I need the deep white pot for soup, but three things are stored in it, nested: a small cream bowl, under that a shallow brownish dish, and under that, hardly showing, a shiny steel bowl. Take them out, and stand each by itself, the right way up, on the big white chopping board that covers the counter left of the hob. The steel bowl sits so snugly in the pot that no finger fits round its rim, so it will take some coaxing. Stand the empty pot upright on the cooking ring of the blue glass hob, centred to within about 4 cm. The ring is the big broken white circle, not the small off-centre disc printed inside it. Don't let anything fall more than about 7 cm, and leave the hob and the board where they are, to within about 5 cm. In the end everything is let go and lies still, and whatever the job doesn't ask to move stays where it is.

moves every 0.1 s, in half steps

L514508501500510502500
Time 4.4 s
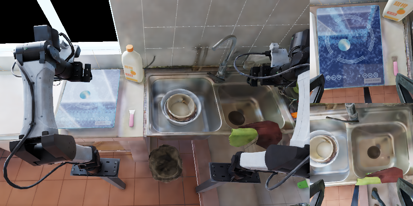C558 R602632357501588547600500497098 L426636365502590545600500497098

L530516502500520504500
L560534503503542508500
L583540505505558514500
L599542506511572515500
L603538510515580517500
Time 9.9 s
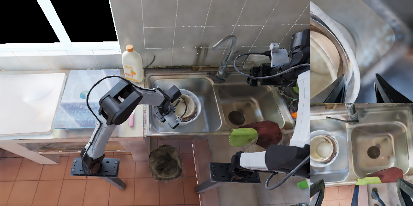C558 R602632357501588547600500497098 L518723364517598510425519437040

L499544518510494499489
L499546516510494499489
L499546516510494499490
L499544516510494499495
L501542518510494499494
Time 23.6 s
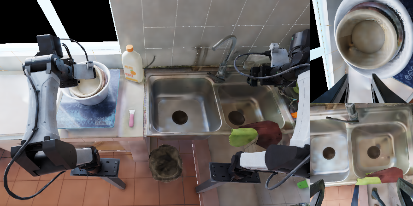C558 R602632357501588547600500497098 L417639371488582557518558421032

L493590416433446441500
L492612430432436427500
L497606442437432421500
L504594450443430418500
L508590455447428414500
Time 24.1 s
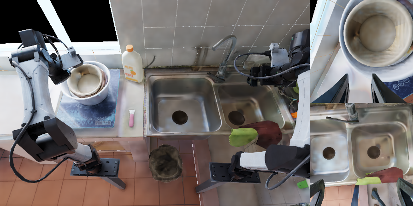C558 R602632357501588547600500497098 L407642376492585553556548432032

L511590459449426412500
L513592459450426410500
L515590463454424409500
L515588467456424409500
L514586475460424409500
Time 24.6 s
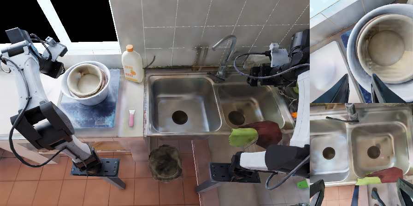C558 R602632357501588547600500497098 L398644383501583556593520469032

L512586477461426411500
L514588479461430411500
L518588474461438417500
L522588472460446423500
L529588463458458431500
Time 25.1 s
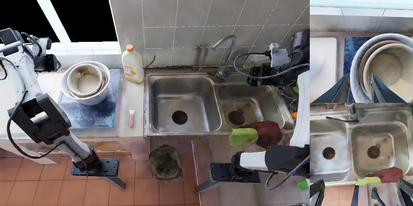C558 R602632357501588547600500497098 L392644389505578562600493501032

L533588459457468437500
L538590453455478446500
L542590446454486452500
L544592444454492456500
L545592442454496458500
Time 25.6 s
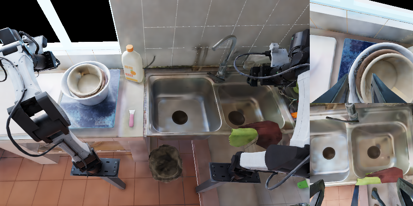C558 R602632357501588547600500497098 L391644392505576565598483513032

L545594442452496458500
L545594440452496458500
L545590438453498462500
L547574434457498465500
L547558432461500471500
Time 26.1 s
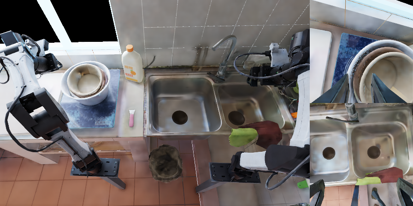C558 R602632357501588547600500497098 L391650392510579560596476515032

L545548436466500475500
L539540443468500479500
L534530449472500482500
L529522457477500486500
L525518464481500488500
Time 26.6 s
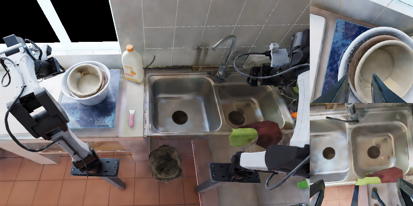C558 R602632357501588547600500497098 L394654387516583553594471518032

L520514472485500491500
L514510479489500493500
L511508485492500497500
L505504490
L504502496
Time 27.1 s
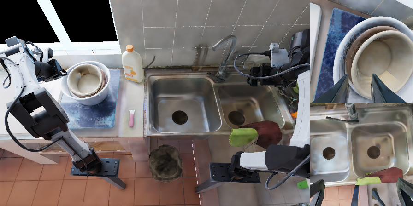C558 R602632357501588547600500497098 L396655384519585549593468519032

hold
hold
hold
L498520494500502504500
L495540486500504506500
L495550490503504508500
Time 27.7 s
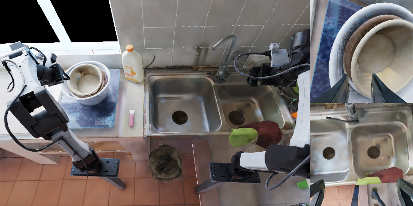C558 R602632357501588547600500497098 L398663381523587543591466521032

L491534507509504513500
L486516527517504517500
L485510539520504518500
L487516539515502517500
L489526537511502515500
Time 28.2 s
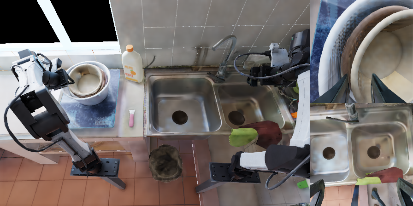C558 R602632357501588547600500497098 L400669383523586546592466518032

L486518527507500511468
L483512517503498512468
L485504515505498510488
L487504513503500508490
L487504515505500508490
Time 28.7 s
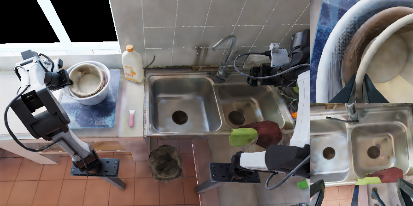C558 R602632357501588547600500497098 L399671384521586547593467519010

L487504513505500508490
L487484513503500508490
L489462511503500508490
L493430509504500502490
L496402504506502498490
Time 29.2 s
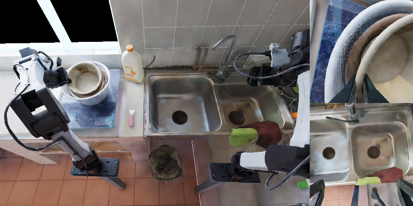C558 R602632357501588547600500497098 L397667386517586547594471519010

L506390498505502492490
L517392487503502486490
L522416480501504482490
L524434478498504480490
L522458480499504482490
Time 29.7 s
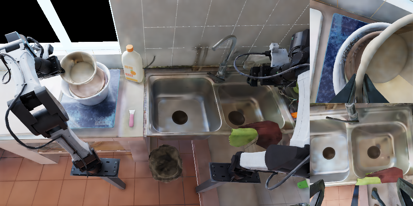C558 R602632357501588547600500497098 L396653387517586549594470519010

L523470486501504484490
L521476490503504486490
L518474495505504488490
L516472497507504487490
L514472499507504489490
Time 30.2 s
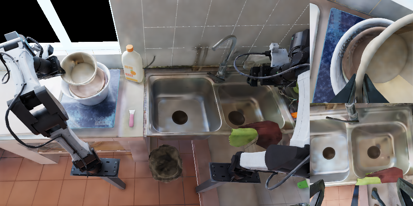C558 R602632357501588547600500497098 L398651385520586547593468519010

L512474499507504491490
L510482499505502494490
L508492499503502494490
L504496500
hold
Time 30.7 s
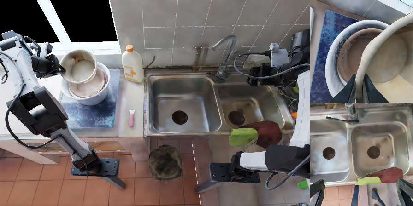C558 R602632357501588547600500497098 L399649385525584548591463517010

hold
hold
hold
L484500495489496507490
L469502493475492510490
L435506487473472508490
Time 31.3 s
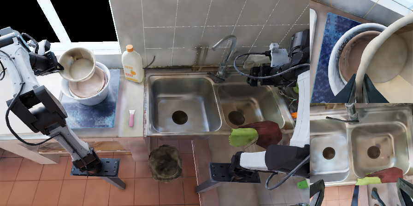C558 R602632357501588547600500497098 L397646386523585548592465519010

L412520477470452502490
L387528465473430494490
L369522469479416492490
L361516475485408491490
L360514480489404489490
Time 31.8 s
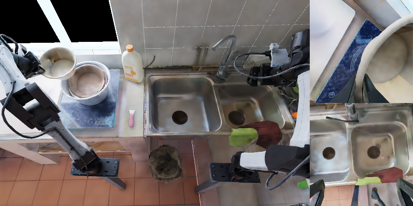C558 R602632357501588547600500497098 L375648382508589546574464557010

L364522487491402489490
L367530491493402491490
L380548502495400490490
L385558512498400494490
L391572521500398498490
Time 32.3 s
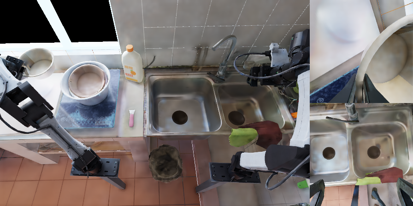C558 R602632357501588547600500497098 L356653382493590543528461588010

L396588523500396498490
L398602523500394498490
L396604527500394500490
L400596526500398502490
L408586526500404506490
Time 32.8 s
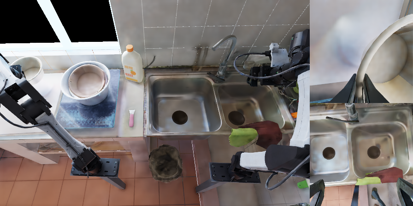C558 R602632357501588547600500497098 L341673385480593532471463589010

L424566522501418508490
L434542524503428514490
L446526521501448514490
L455524516497462514490
L465530511491476511490
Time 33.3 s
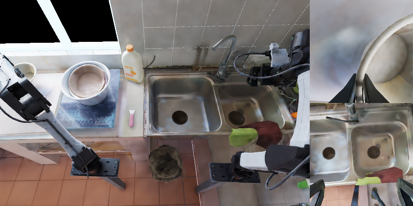C558 R602632357501588547600500497098 L334682387474593525444465575010

L474542504487484507490
L482546501484488503490
L492548495480490502490
L493536493482492503490
L495522490484492505490
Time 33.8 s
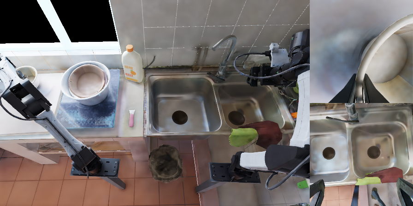C558 R602632357501588547600500497098 L332689389476595522440468574010

L495512490487494509490
L491506493489494511490
L492508495489494511490
L492508495489494511490
L492508495489494509490
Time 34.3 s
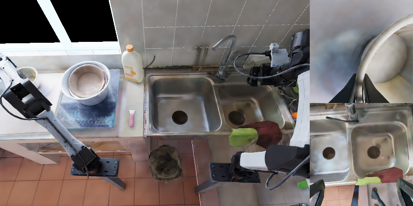C558 R602632357501588547600500497098 L332689389476595519440470574010

L492508495491496509490
L491508493493496507490
L491504493496498504490
L494504497
L496506498
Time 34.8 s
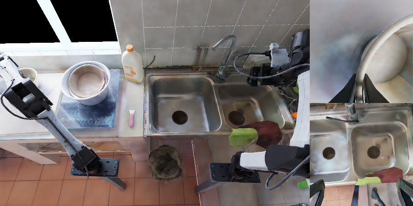C558 R602632357501588547600500497098 L332689388472595515440470574010

L498504500
L498506500
L500504500
hold
hold
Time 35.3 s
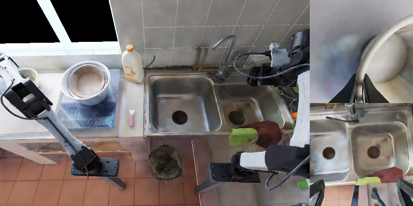C558 R602632357501588547600500497098 L331690388472595515440470574010

hold
hold
L500498500500500500530
L500498500500500500530
L502500500500500498523
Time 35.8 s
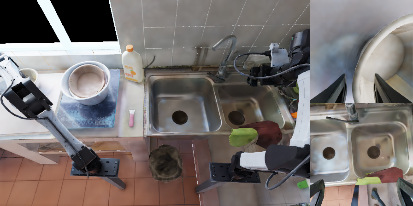C558 R602632357501588547600500497098 L331690388471594516440469574039

L504500498
L504500498
L504500498
L512478495
L519458490
L531438485498504498500
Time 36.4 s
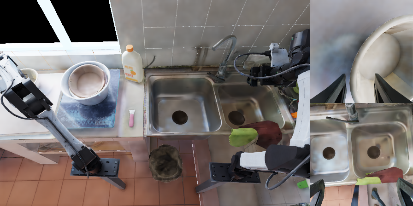C558 R602632357501588547600500497098 L331687388471594516440469574040

L543422482498506498500
L573402486496528502496
L600376494497552508500
L630358499497574512492
L643358502497588514495
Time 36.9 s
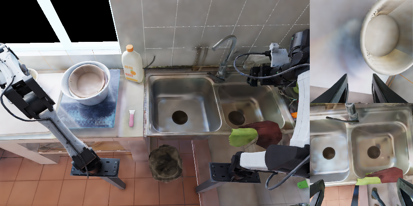C558 R602632357501588547600500497098 L345673387472594519458471586033

L649382502495594512493
L650404500493596511495
L658432497491598511500
L664448496491598511500
L670462498491600511500
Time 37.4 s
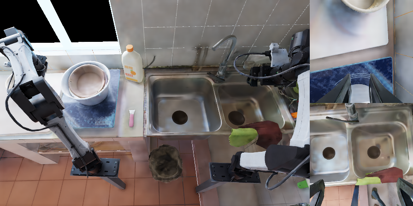C558 R602632357501588547600500497098 L373659389479594527514475596027

L669468502495598512500
L671476500495598512500
L669480500497596512500
L665478502499596512500
L663478503501596512500
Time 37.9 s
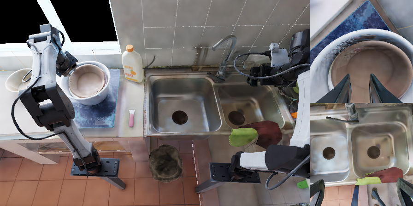C558 R602632357501588547600500497098 L406658391490595530568484572027

L654480499501590510500
L648482496499586510500
L628484491499574508500
L609484485497564506500
L579484483498550504500
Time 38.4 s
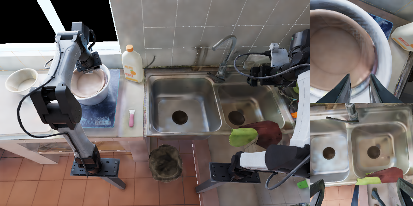C558 R602632357501588547600500497098 L432658392498595530594491532027

L561482487500538502500
L537480489502526500500
L523480492502516498500
L515482491502510496500
L513484491502508496500
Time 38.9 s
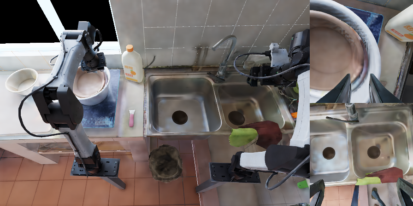C558 R602632357501588547600500497098 L436657392500595530597493522027

L513488491502508496500
L513488491502508496500
L511486493502506496500
L509488493
L508488495
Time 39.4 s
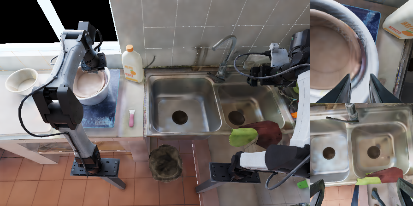C558 R602632357501588547600500497098 L437657391502596529598492519027

L504488498
L502488498
L498490498
L498492500
L498496500
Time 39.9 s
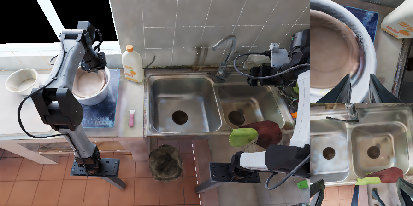C558 R602632357501588547600500497098 L438656391503595530598491518027

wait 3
L499520510498500504500
L499538518499500508500
L498550520499500508500
L498564522499500508500
L492568519497498508500
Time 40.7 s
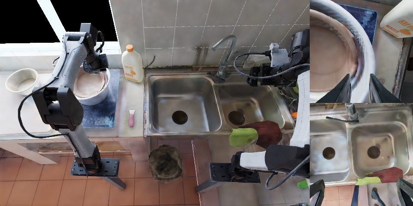C558 R602632357501588547600500497098 L439659391503595530598492517027

L490564519499498508500
L490562519501498508500
L489562517501498508500
L489560517501498508500
L489556517503498508500
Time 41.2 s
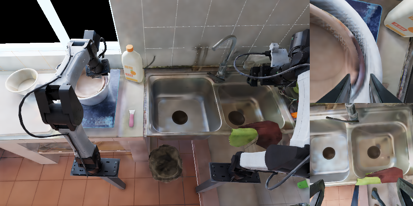C558 R602632357501588547600500497098 L439667392503596528598492517027

L489556515503498508500
L489556513503498508500
L489542513503498508500
L493532511
L497524506500500504473
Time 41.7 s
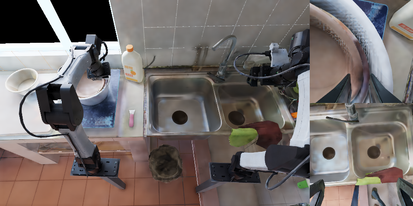C558 R602632357501588547600500497098 L438672393500595530598495518018

L496524504500500502473
L496524504498500502491
L498520502
L498514502
L498514502
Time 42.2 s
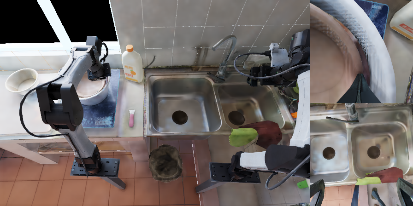C558 R602632357501588547600500497098 L438674393500595530598494518000

L498490502
L498466502
L500428502497500512500
L500398502494500523500
L500392494489498531500
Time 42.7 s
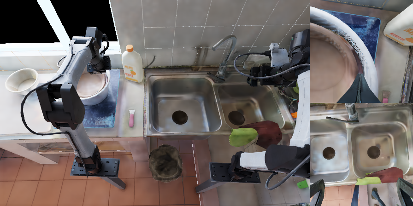C558 R602632357501588547600500497098 L439665397498594534599497516000

L493406483483496536500
L483438469477492532500
L477460462476490530500
L475484462478490522500
L477496466481490516500
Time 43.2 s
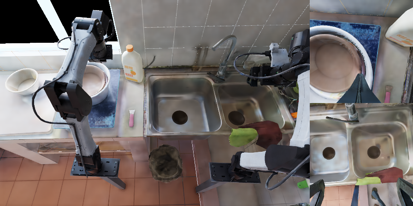C558 R602632357501588547600500497098 L440649398483593532598513514000

L482502471487492509500
L484502479491492507500
L487500483493492507500
L489500485493492507500
L491500489494494504500
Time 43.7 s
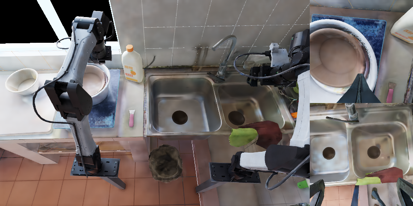C558 R602632357501588547600500497098 L439649396480594528597516516000

L496500494
L498500496
hold
hold
hold
